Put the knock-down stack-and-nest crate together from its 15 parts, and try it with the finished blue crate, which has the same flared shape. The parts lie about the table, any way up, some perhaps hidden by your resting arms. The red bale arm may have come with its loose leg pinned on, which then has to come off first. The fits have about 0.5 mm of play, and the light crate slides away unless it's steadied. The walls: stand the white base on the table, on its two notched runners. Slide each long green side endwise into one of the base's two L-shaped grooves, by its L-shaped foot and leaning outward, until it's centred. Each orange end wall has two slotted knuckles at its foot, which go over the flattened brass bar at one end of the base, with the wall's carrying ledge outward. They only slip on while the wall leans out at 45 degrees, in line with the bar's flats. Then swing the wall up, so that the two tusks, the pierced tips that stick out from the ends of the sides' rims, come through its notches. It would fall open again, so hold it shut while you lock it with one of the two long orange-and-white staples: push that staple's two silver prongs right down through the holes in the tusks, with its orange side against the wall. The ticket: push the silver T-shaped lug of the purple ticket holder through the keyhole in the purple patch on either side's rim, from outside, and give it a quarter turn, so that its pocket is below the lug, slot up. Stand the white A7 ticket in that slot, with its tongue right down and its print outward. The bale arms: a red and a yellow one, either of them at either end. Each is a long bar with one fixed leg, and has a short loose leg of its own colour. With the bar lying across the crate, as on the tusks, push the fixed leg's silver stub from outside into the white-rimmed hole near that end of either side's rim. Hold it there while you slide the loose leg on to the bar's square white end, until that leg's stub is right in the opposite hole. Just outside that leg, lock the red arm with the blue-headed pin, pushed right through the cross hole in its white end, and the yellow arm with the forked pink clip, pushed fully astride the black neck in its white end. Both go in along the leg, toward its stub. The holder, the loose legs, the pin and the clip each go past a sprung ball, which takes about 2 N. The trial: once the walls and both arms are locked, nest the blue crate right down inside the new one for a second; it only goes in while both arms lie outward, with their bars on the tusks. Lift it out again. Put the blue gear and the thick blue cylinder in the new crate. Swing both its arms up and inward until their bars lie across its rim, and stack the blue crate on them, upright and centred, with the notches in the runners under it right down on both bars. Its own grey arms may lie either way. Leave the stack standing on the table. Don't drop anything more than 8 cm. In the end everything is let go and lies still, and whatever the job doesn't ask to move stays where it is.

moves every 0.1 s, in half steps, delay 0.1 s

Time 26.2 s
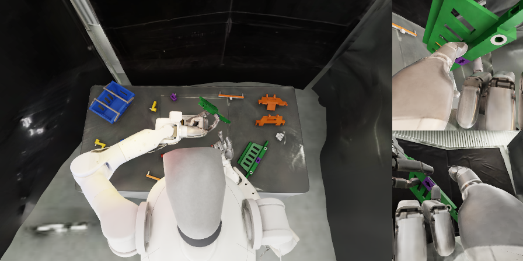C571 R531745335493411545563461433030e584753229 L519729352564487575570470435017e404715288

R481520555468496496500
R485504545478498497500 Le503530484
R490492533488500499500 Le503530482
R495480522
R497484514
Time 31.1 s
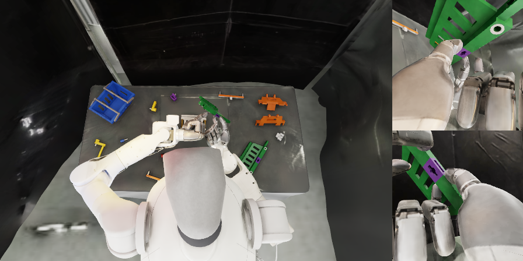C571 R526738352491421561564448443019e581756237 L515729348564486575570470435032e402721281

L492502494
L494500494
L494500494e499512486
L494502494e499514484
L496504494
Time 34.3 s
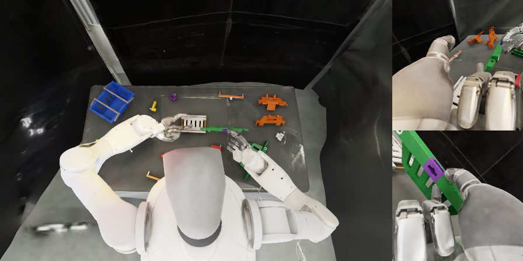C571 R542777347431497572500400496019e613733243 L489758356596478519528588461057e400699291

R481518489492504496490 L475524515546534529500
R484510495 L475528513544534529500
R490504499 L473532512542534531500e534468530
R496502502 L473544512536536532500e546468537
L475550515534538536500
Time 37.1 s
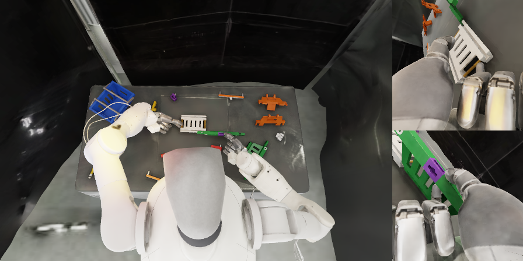C571 R539780345432501573498400500019e611735243 L478788359588531464474595517057e422695307

L504500500
Le508490504
Le508492504
hold
hold
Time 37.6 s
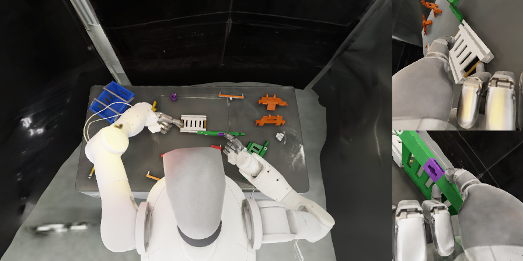C571 R539780345432501573498400500019e611735243 L479787359588531464474595517057e424695307

hold
hold
hold
hold
hold
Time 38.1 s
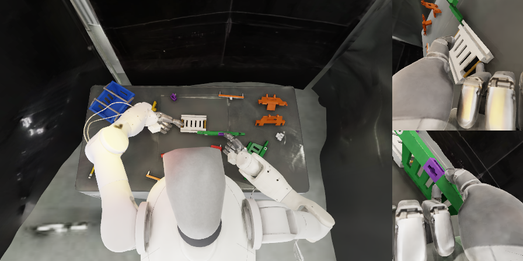C571 R539780345432501573498400500019e611735243 L479788359588531464474595517057e424695307

R498498502
R496498504
R496498504
R496498504
hold
hold
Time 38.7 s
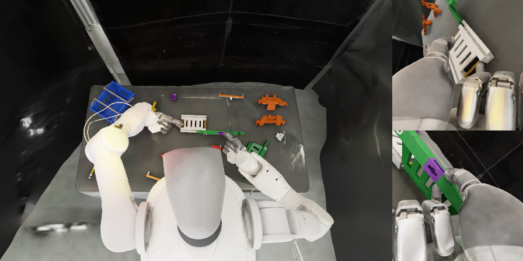C571 R538780346432501573498400500019e610736244 L479788359588531464474595517057e424695307

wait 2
R496500500
R492500500
R490500499
R490500501
R490498501
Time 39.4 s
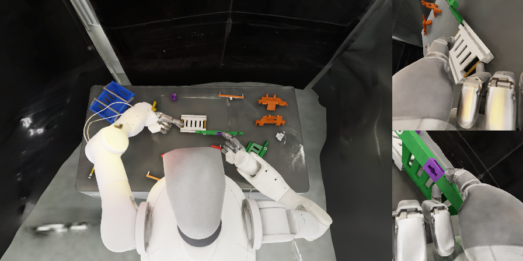C571 R536780346432501573498400500019e610737244 L479788359588531464474595517057e424695307

R490498501
R494500500
R494500500
R492500502
R492500502
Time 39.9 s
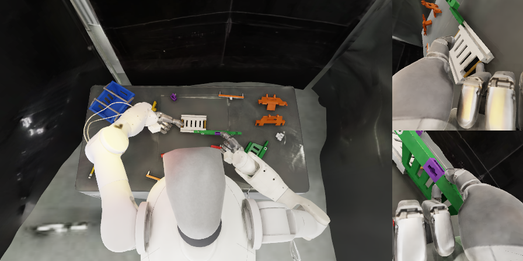C571 R534780346432501573498400500019e608738245 L479788359588531464474595517057e424695307

R492498500
R496500500
R496500500
R492500502
R492500502
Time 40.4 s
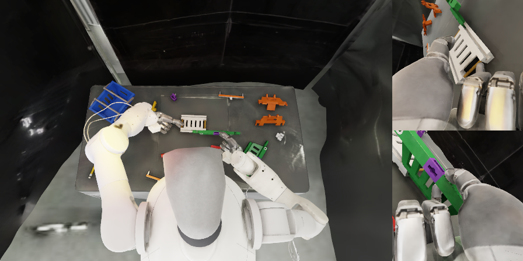C571 R532780346432501573498400500019e608739245 L479788359588531464474595517058e424695307

R492498500e501498510
R492500500e501498510
R496500502
hold
hold
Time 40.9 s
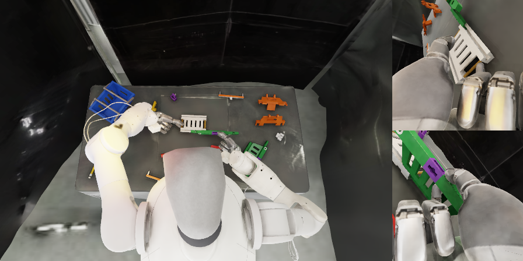C571 R531780346432501573498400500019e607739247 L479788359588531464474595517058e424695307

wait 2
R488500499
R476500501
R476500501
R476500501
R474500502
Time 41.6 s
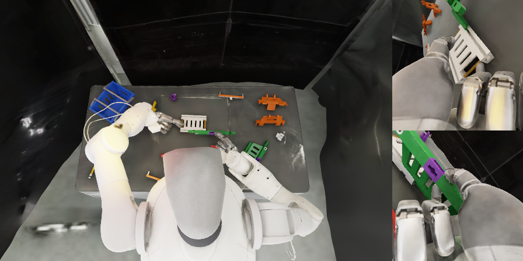C571 R526780346432501573498400500019e605742248 L479788359588531464474595517058e424695307

R476500501
R476500501
R474500502
R476500501
R476500501
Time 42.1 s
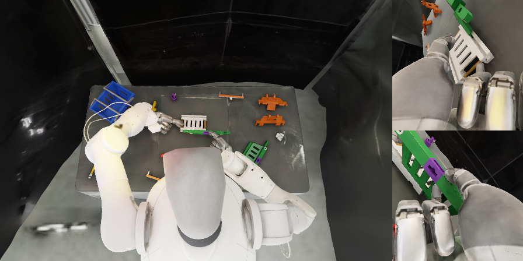C571 R519780347432501573498400500019e600746250 L479788359588531464474595517058e424695307

R474500502
R478500501
R480500501
R478500501e491504515
R480500501e491504515
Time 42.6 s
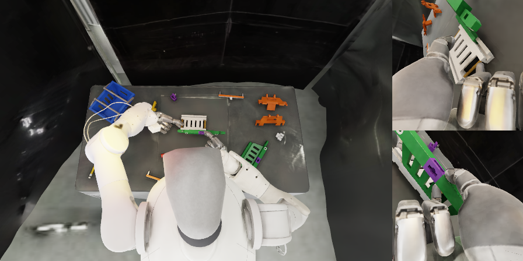C571 R513780347432501573498400500019e596748252 L479788359588531464474595517058e424695307

R484500501
R486500501
R486500501
R488500501
R490500499
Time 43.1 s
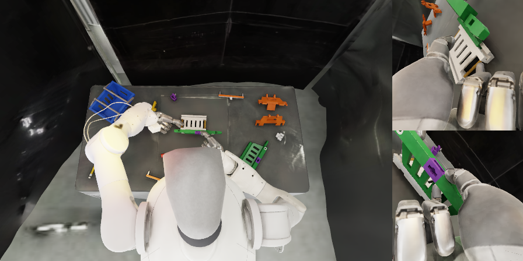C571 R509780347432501573498400500019e593750254 L479788359588531464474595517058e424695307

R490500499
R490500501
R492500502
R494500500
R494500500
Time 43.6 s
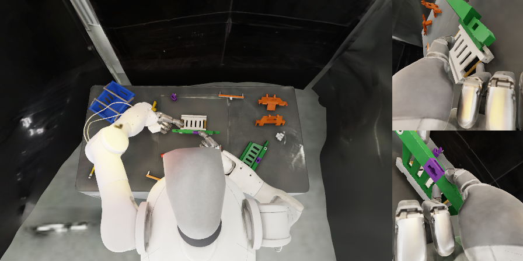C571 R506780347432501573498400500019e591751255 L479788359588531464474595517058e424695307

R492500502
R492500502
R492500500
R492500500
R494500500e499498510
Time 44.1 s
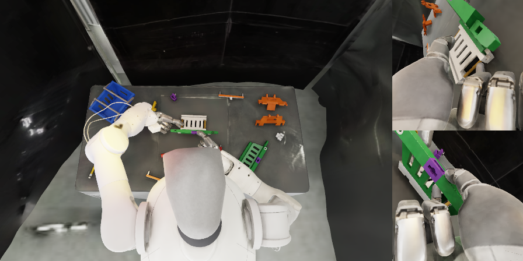C571 R504780348432501573498400500019e590751256 L479788359588531464474595517058e424695307

R494500502e501498512
R494500502
R492500500
R496500500
hold
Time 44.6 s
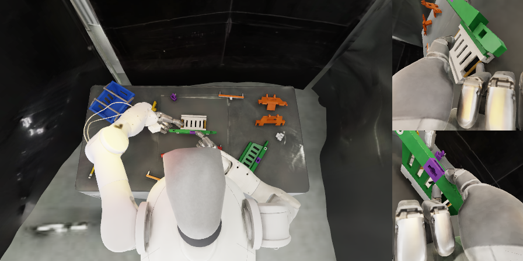C571 R502780348432501573498400500019e589752257 L479788359588531464474595517058e424695307

hold
hold
R500500500500500500514
R500500500500500500508
R500500500500500500506
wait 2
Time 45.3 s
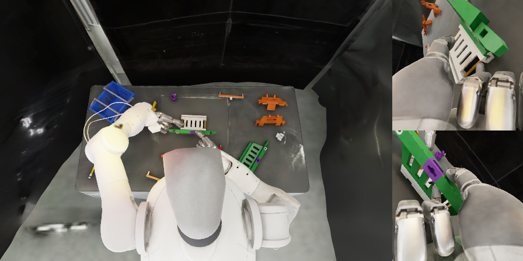C571 R502780348432501573498400500023e589752257 L479788359588531464474595517058e424695307

hold
R500500500500500500508
R500500500500500500508
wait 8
Re515488523
Re527472546
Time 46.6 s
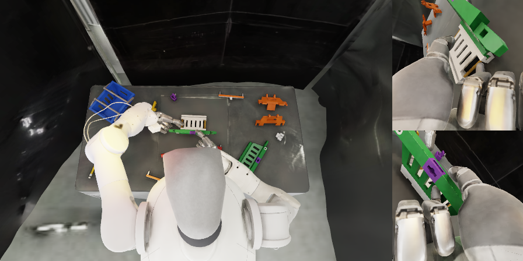C571 R502780347432501573498400500029e590751258 L479788359588531464474595517058e424695307

R502498502e529466552
R504498502e527462556
R506500504e528454564
R510500505504502494500e525456558
R516502505504502494500
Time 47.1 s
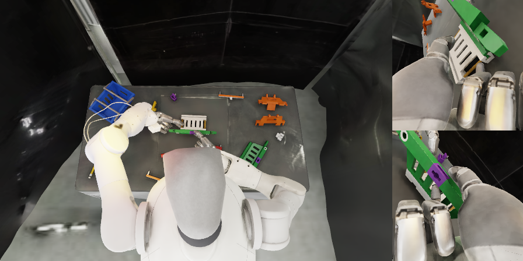C571 R501779347431500573500400500029e595744269 L479788359588531464474595517058e424695307

R514506503
R512504503
R508504500
R506504500
R504504500
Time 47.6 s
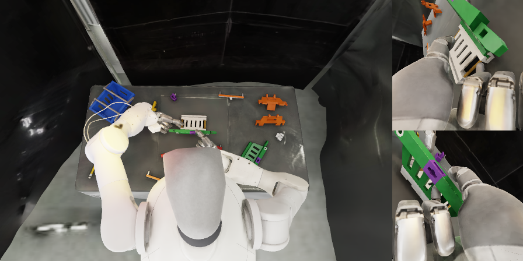C571 R502780348431501573498400499029e597741272 L479788359588531464474595517058e424695307

hold
hold
hold
hold
R499498484 L496488504
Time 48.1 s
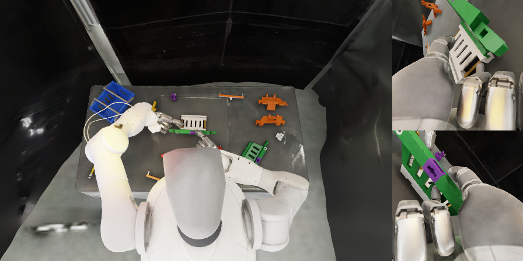C571 R502780348432501573498400500029e598741272 L479788359588531464474595517058e423694307

R500496466 L494476508
R505492454 L489466511
R511486449 L487462511
R526470464e527496456 L489468511
R541456478e536482462 L494476508
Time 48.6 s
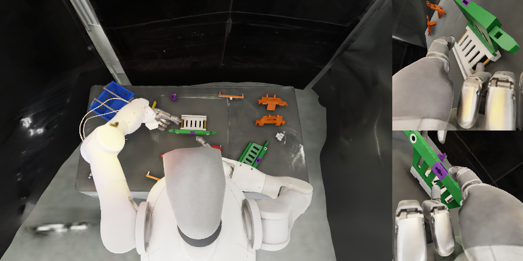C571 R505775337432500573499400499029e602739267 L477780362588531464474595517058e422690307

R541456488 L496484504e508478504
R534456500502498498500 L496490504e512480505
R507460510510492497500 L500496502
R485466519516488497500
R462468526522482497500
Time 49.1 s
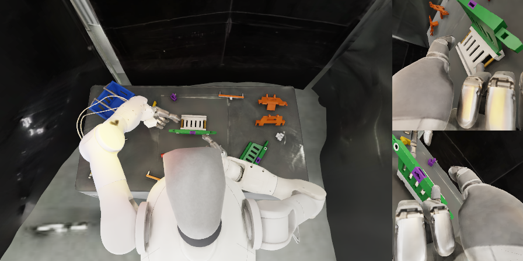C571 R510763338428497569497400492029e608734266 L476777362588531464474595517058e423686307

R448466531530478496500
R459464522531478492500
R475468511529478486500 Le512490505
R498464496535476476500 Le512488505
R513458483540472470500
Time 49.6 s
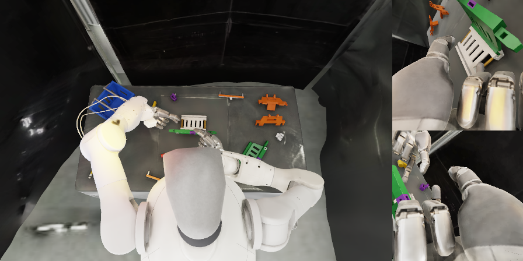C571 R501754342413489549490408461029e609727274 L476777362588531464474595517058e424686308

R521458477542472468500
R525456477544472467500
R531468480540472466500
R537476482536474466500
R549496485534474462500
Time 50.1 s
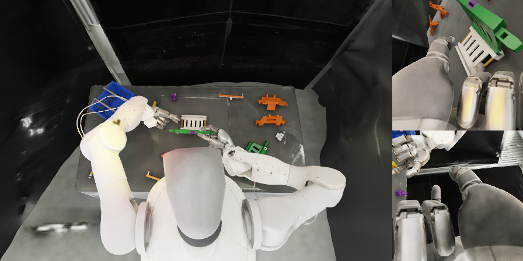C571 R508744335402505521481436426029e619710271 L476777362588531464474595517058e424686308

R563514488533472458500 Le512490505
R571522490531472456500 Le512490505
R573524490529472454500
R575524490531472454500
R577524491533472456500
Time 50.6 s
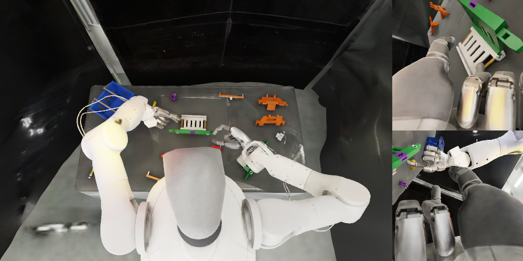C571 R526749332410543500486471405029e625698258 L476777362588531464474595517058e426685308

R585518491535474458500
R595512494537476458500
R601510492539478458500
R603508492540478460500
R601514492538476460500
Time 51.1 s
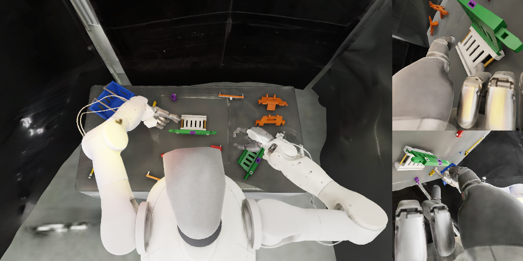C571 R552753329435576503506510401029e628691245 L476777362588531464474595517058e426685309

R597520490536474462500
R593540486532468464500 Le510492503
R589558481528464462500 Le510492503
R581568479526462464500
R576574476526462467500
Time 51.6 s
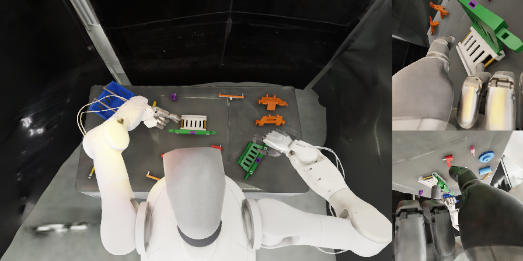C571 R577766325464592514545530416029e627689240 L476777362588531464474595517058e427684309

R554576475523460477500
R534576476519460485500
R515564481515466491500
R507550484510474495500
R503534488508482496500
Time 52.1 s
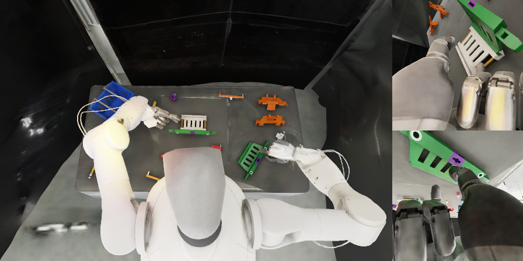C571 R587784319472594520573535441029e627693247 L476777362588531464474595517058e427684309

R500522492504488498500
R500514496502492500500
R498510496502494500500
R500504498
hold
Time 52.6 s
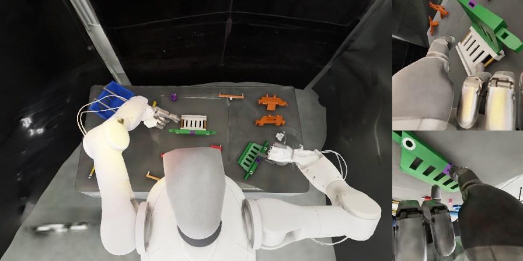C571 R587788318471594520577535447029e627695250 L476777362588531464474595517058e427684309

hold
hold
R498506502
R496512504
R494514504
R496512504
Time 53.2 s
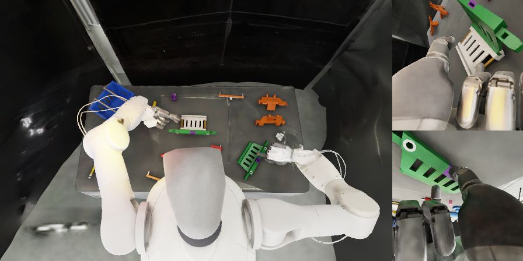C571 R586790318471594520578535448029e627696251 L476777362588531464474595517058e427684309

R498510504
R498508504
R496508504
R496508504
R498508502
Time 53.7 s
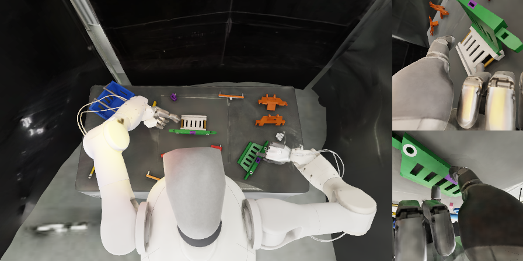C571 R586792319471594520578535448029e627697253 L476777362588531464474595517058e427684309

R498504502
R498504502
R498506502
R498508502
R498508502
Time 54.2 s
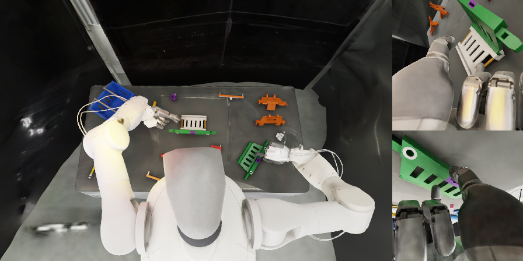C571 R585794320471594520578535448029e626698255 L476777362588531464474595517058e427684309

R498508500
R498506500
R496506502
R496506502
R498504500
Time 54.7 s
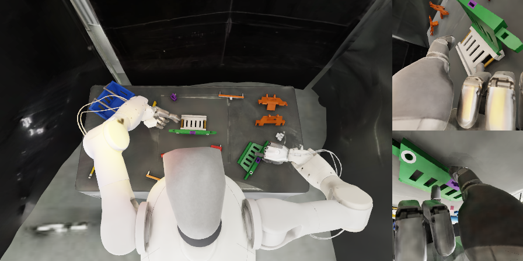C571 R585796320471594520578535448029e626699256 L476777362588531464474595517058e427684309

hold
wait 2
R500502500502500500493
R500506500502500500493
R498506498
R498506498
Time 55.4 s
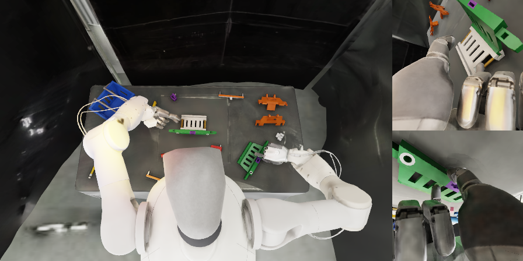C571 R585797320471593521578536448025e626700256 L476777362588531464474595517058e427684309

R498504500500500500476
R500502500500500500476
R500500500500500500484
R500500500500500500484
R500500500500500500484
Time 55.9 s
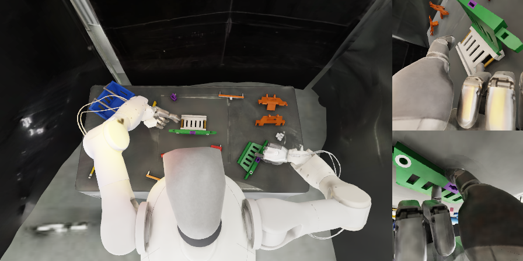C571 R584797320471593521578536448018e626700256 L476777362588531464474595517058e427684309

R500488500
R500476500
R502472502
R502482500
R500482500
R500474500
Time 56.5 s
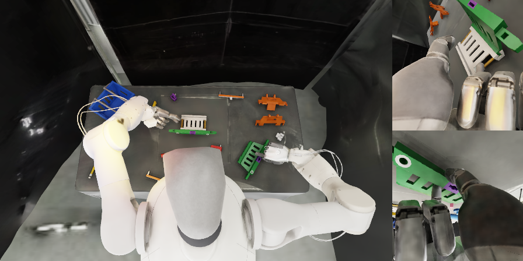C571 R584792319471593521578536448018e627698254 L476777362588531464474595517058e427684309

R502472502
R502482502
R500494502
hold
hold
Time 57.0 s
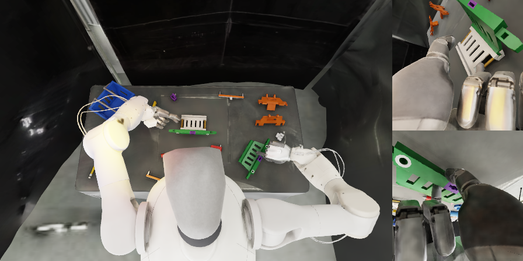C571 R584788319471593521578536448018e627696251 L476777362588531464474595517058e426681308

hold
R492490508496504500490 L496486496506502502494
R481484513490508499490 L491472489510504505494
R465472522480514499490 L481448481515508509491
R452462529474518498490 L476432472521512511493
R437450540466522498490 L474418470527516514491
R425440548458526497490 L470412464531518518494
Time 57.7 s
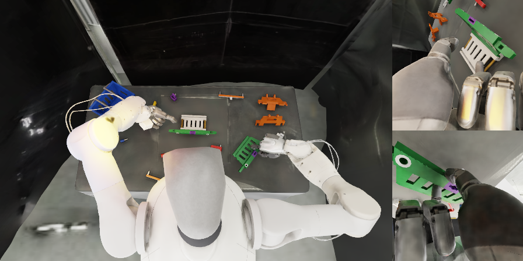C571 R573779326475597503568520430018e626696255 L471763355581545462468588536043e422665303

R419436551458528497490 L476428466539520518491
R417436553458528495490 L482450471545524517493
R417436551456528495490 L488466469549526519500e479446451
R415434551456528497490 L490474471551528521500
R417436551458528497490 L492476473551528519500
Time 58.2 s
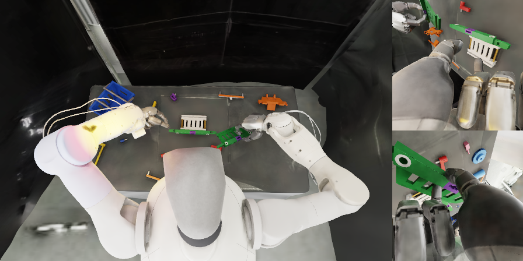C571 R551762340474591469545483412018e621700271 L466750346561574471468557576033e417645290

R415436551458528497490 L496476474553528519500
R415436551456528497490 L509468485549530519500
R415436551456526497490 L522460497547530517500
R421442547460524498490 L537452510549532515500
R429446542466522496490e436456570 L547446517549534515500
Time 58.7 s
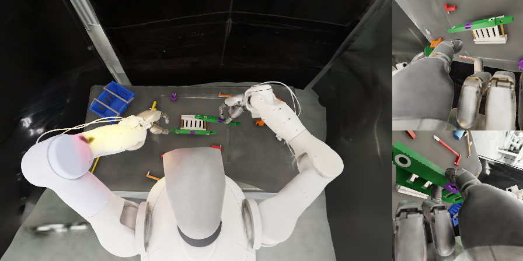C571 R529745354463573442520446418018e607701293 L471741343542591497488509599033e422634282

R446458531474516496490e449446553 L551444521549534517500e535474488
R460466528482514497490 L553444521551534517500e537478490
R475482519486510499490 L558444528549536515500
R483488511492504500490 L564446532547536517500
R490492505494502500490e487464509 L566454536543532517500
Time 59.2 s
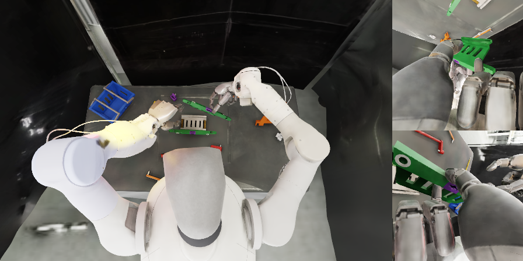C571 R519737361457563435510431428018e596693304 L486725350532590529524463590033e433629280

R492494504496502500490e490458507 L566464536535528514500e535502514
R498494506 L552482531525520512500e509512521
L536496528516514507500
L525512520508508504500
Re496470500 L517524515
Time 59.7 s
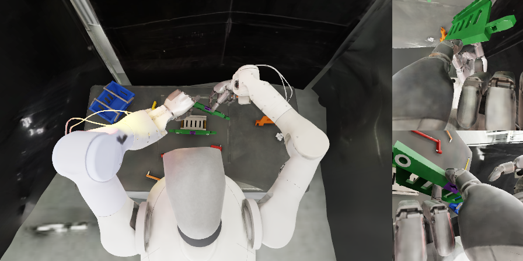C571 R519736361457561434509430429018e594688305 L498721358530585542542448575033e440630284

Re496462500 L510518509e474524525
L504510504e457522517
L500504504
hold
hold
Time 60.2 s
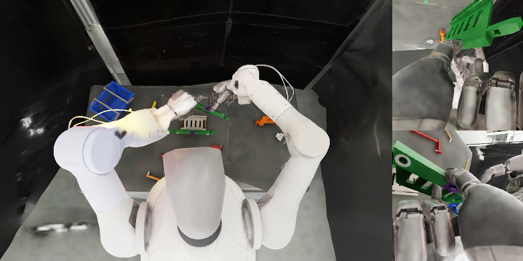C571 R519737361457561434509430429018e593685305 L500724360530585542542448574033e438633288

hold
hold
hold
hold
hold
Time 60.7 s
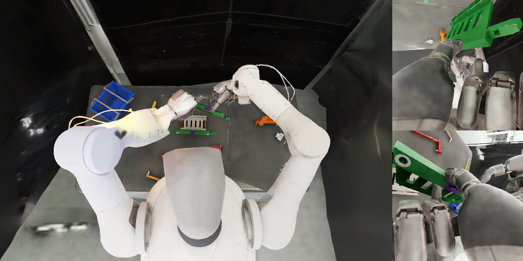C571 R518736361457561434509430429018e593684305 L500724360530585543542448574033e438634288

L502504504
L504510506
L504512506e477520515
L504510504e469522514
L502508506
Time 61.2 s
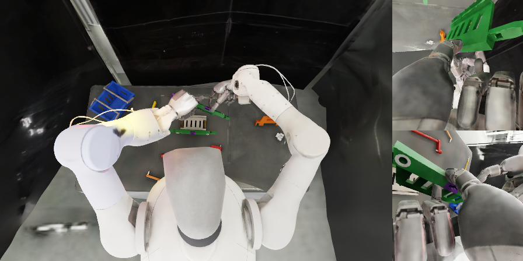C571 R518736361457561434509430429018e593684305 L501726361530585542543448574033e436636291

L504508504
L502506504
L502506504e479516509
L502506502e475518509
L500506504
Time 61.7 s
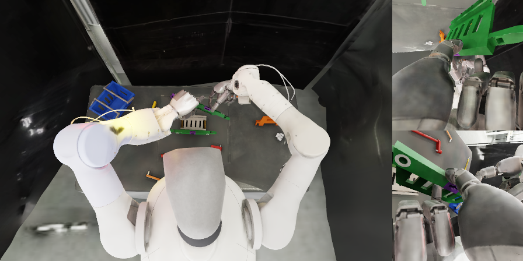C571 R518736361457561434509430429018e593684305 L502728362530585542543448574033e433639293

L502506504
L502506502
L502506502
L502506504e488512507
L504506504e486514507
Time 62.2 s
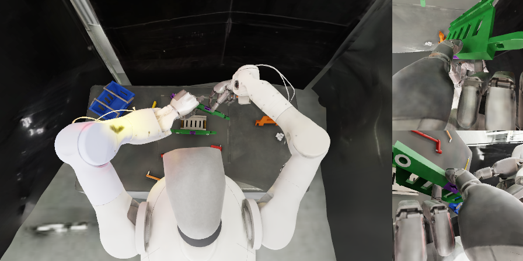C571 R518736361457561434509430429018e593684305 L502730362530585542543448574033e432641294

L502506504
L502506504
L500504502498500500490
L500500500498500500490
hold
